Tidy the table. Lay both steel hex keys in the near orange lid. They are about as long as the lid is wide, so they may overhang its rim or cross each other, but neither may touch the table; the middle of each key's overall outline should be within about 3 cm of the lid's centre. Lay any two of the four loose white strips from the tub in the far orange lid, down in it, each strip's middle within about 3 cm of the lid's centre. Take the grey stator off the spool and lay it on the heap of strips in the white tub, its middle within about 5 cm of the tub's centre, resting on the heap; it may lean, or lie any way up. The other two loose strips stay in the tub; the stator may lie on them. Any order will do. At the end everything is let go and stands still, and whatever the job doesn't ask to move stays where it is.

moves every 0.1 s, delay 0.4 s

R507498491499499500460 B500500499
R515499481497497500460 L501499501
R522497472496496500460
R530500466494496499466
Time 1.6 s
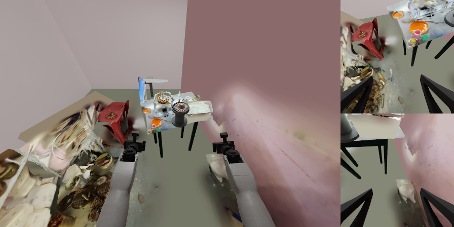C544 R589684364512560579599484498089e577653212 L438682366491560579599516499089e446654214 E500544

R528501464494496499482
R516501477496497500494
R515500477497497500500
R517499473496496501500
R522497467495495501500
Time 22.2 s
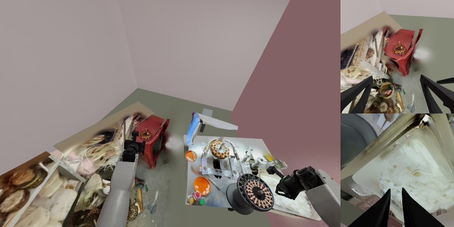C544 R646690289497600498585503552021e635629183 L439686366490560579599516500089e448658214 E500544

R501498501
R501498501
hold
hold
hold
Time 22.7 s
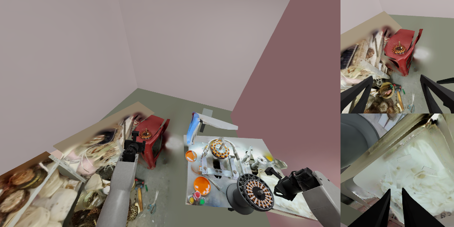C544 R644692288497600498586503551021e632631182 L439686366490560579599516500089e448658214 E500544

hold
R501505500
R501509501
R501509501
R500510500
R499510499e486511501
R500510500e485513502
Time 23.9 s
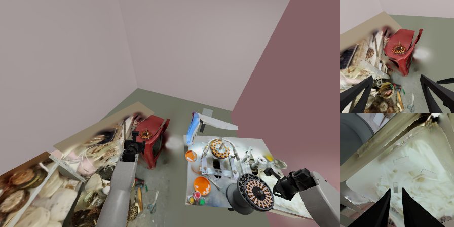C544 R645695289497600499585503552021e628635183 L439686366490560579599516500089e448658214 E500544

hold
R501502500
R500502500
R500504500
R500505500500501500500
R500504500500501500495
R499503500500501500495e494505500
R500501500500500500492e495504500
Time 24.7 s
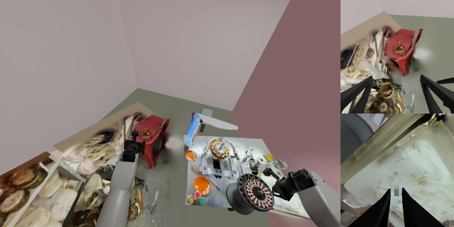C544 R645697289497600499586503552021e627636184 L439686366490560579599516500089e448658214 E500544

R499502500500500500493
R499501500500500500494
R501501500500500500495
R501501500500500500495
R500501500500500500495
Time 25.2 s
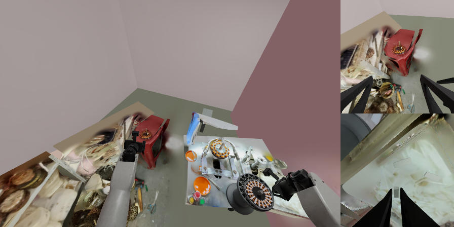C544 R645698289497600499586503551013e625637184 L439686366490560579599516500089e448658214 E500544

R500501499500500500495
R500501499500500500495
R500501499500500500506
hold
hold
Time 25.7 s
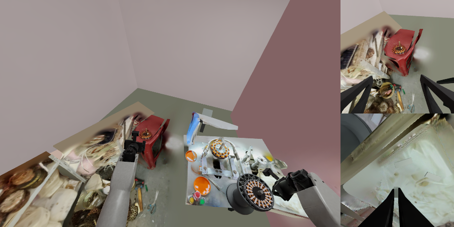C544 R645698289497600499586503551008e625637184 L439686366490560579599516500089e448658214 E500544

hold
R500489500501500501500
R500477500502500502500
R498456502505500504500
R496443504507499506500
R491446508510495509500
R486456512512492512500
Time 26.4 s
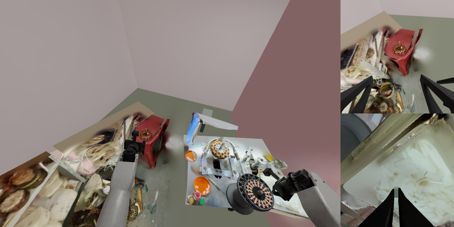C544 R645696289496600500586503551008e625637184 L439686366490560579599516500089e448658214 E500544

R482469514513491514500
R479478515513491515500e498501500
R479479518514491514500e502499500
R483478517514491512500
R482480518514492509500
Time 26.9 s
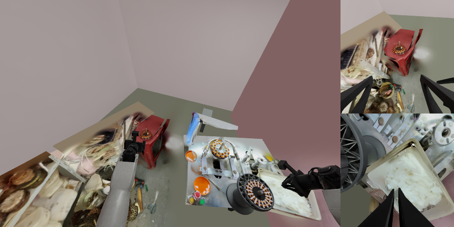C544 R643672293483597515582506557008e627634181 L439686366490560579599516500089e448658214 E500544

R471482520515491510500e494505502
R463487519515491507500e497501498
R465489515512491503500
R468491512510492501500
R464494512510493501500
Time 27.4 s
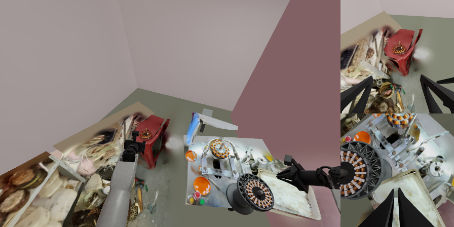C544 R634663302460585533571506571008e624637182 L439686366490560579599516500089e448658214 E500544

R461496513509494499500
R460497512508494498500e493504499
R473497508506495498500e498501500
R475498507505496497500
R471500509505496495500
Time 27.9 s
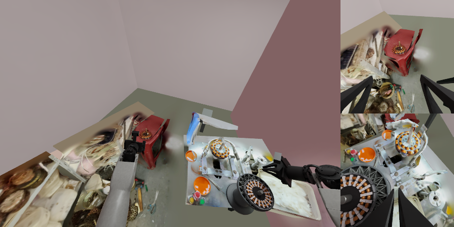C544 R618660309452576543561493579008e620640182 L439686366490560579599516500089e448658214 E500544

R461503510505495494500
R470499507504496497500
R475500508504497497500
R473503511505496495500
R463506512505495494500
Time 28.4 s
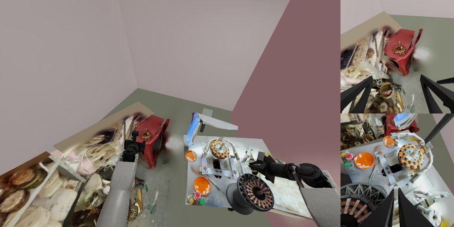C544 R602661314454575547554481582008e617641182 L439686366490560579599516500089e448658214 E500544

R473501509503496496500
R477502510503497496500e503502510
R475506513503498494500
R467510514503496493500
R477505510502497496500
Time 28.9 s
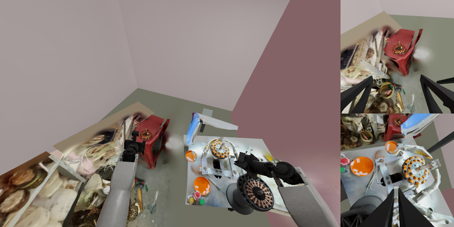C544 R587664318457576549546471584008e614644185 L439686366490560579599516500089e448658214 E500544

R480506512502498496500
R478511515502499493500
R468515516501497493500
R478506513501498496500
R483507515501499496500
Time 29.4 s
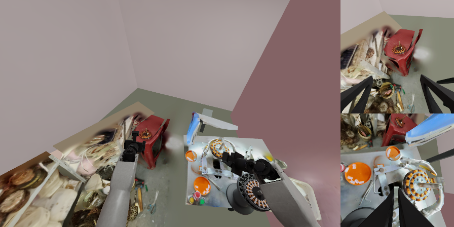C544 R575668323462577551539463584008e613646190 L439686366490560579599516500089e448658214 E500544

R480512517501499493500
R470518517500498493500
R478509513501499496500
R481508514501499496500
R480513516501499494500e494504523
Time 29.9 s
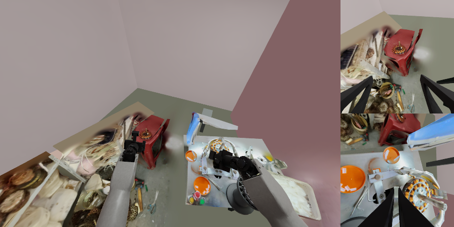C544 R564675330470580552532457585008e610648198 L439686366490560579599516500089e448658214 E500544

R472518518500498493500
R480509514500499495500
R483509515501500495500
R481514517501500493500
R474523517499499492500
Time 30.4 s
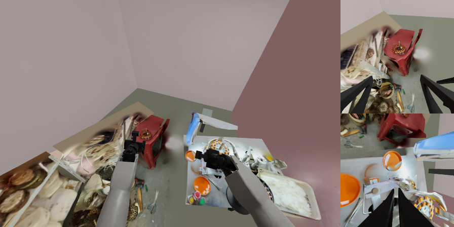C544 R551683336477583551524454585008e606651208 L439686366490560579599516500089e448658214 E500544

R479514512499499495500
R489516512500501494500
R496524513500502490500e478505512
R496534512498502489500e473506513
R489522505498501494500
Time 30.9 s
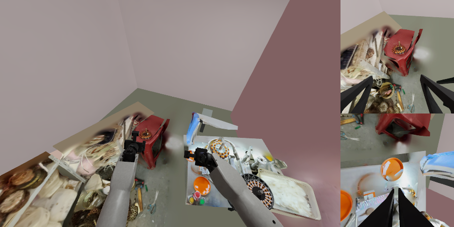C544 R541692342486585551517451586008e599653218 L439686366490560579599516500089e448658214 E500544

R490517505
R499514510500501499500
R505516511e485503504
R502513508e485503502
R497510505499501500500
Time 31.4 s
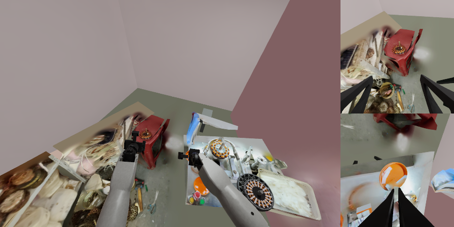C544 R537704347499586551512450586008e590655224 L439686366490560579599516500089e448658214 E500544

R495509501
R498508502
R500505504
R500505505
R500506505e491501501
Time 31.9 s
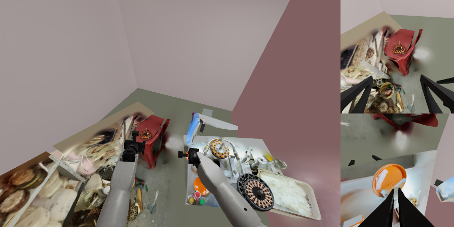C544 R538710351501586551512449585008e585656226 L439686366490560579599516500089e448658214 E500544

R500504503e491502500
R498501501
R498500499
hold
hold
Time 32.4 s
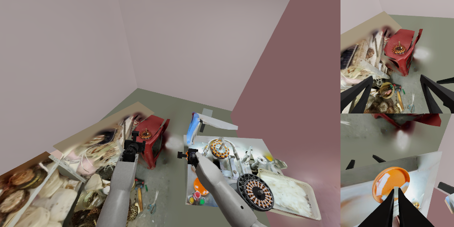C544 R539713353502586551512449585008e582656227 L439686366490560579599516500089e448658214 E500544

R502503500
R504507501
R505507502
R503508502
R501506504
R500507504
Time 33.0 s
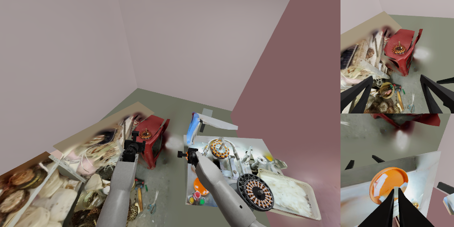C544 R539713354502586551512449585008e581656227 L439686366490560579599516500089e448658214 E500544

R500506504
R500502504
R500500503
R500499502500500500514
R500499501500500500508
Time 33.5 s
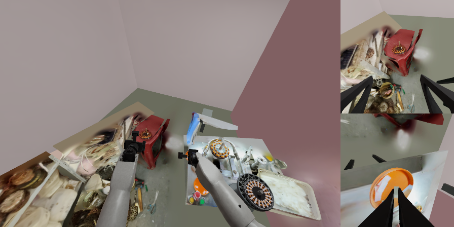C544 R540718354502586550511450586008e580656227 L439686366490560579599516500089e448658214 E500544

hold
hold
hold
hold
hold
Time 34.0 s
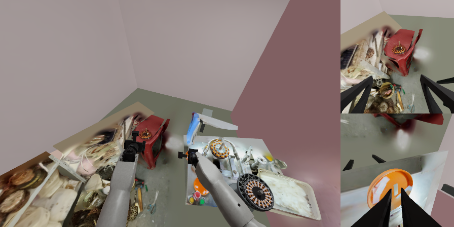C544 R540718355502586551512450586017e580656228 L439686366490560579599516500089e448658214 E500544

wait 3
R500490494
R499479488
R500461481501500501500
R502453473501499503500
R507448473501497509500
R513449477502495514500
R530455478502495513506
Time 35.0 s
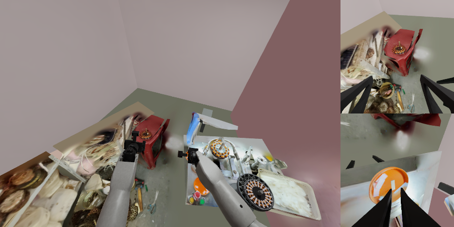C544 R539711353501586550513450586016e582656226 L439686366490560579599516500089e448658214 E500544

R540463473502495510506
R544471467501495507500
R545475466500495506500
R545475467500495507500
R545474469501495507500
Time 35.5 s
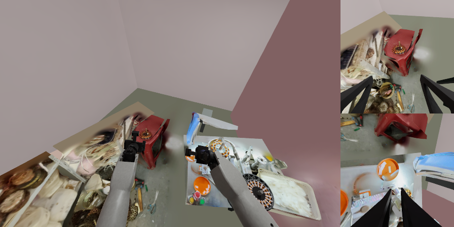C544 R545685343481583553517450585019e595654214 L439686366490560579599516500089e448658214 E500544

R539480473501496505500
R531487476500496503500
R527489479499496503500e522484478
R519493485499497502500e516488485
R523494486499498501500
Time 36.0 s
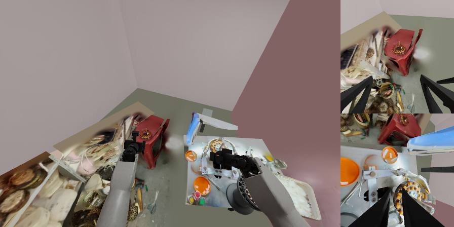C544 R568670330467578553517450585021e612647198 L439686366490560579599516500089e448658214 E500544

R528492486500497502500
R532490484500497503500
R524497486
R522498487498498501500
R526497486498497502500
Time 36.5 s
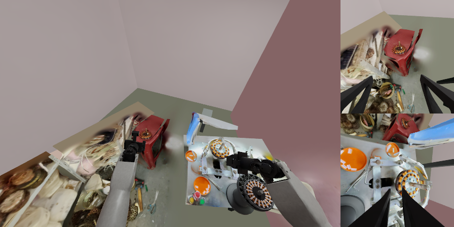C544 R580664322460576551516450585021e620641189 L439686366490560579599516500089e448658214 E500544

R536495486499497502500
R528500489e514487490
R524502489498498501500e514487492
R528501488498497501500
R538498489498497500500
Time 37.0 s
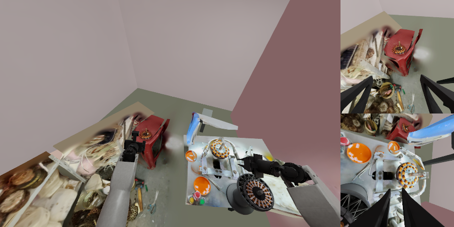C544 R594659317454574549514451586021e625636183 L439686366490560579599516500089e448658214 E500544

R529501492
R525503491498498499500
R529504489497497498500
R537504488496497497500
R529503492497498497500
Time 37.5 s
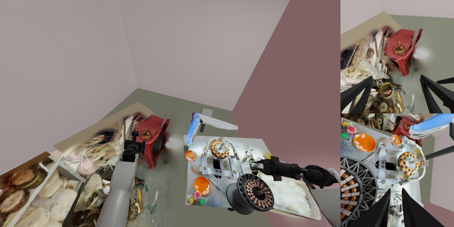C544 R609657312452574546511453587021e632630179 L439686366490560579599516500089e448658214 E500544

R526506493496498495500
R529511492494497493500
R537514490492497491500
R537518493490498486500
R533521495489497483500
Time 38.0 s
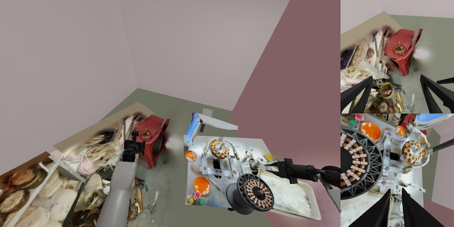C544 R623658309452578541506456590021e637625179 L439686366490560579599516500089e448658214 E500544

R526523496489497482500
R522522498489497483500
R522522499489498482500e522479521
R523521501489498482500e522479524
R525520502490498482500
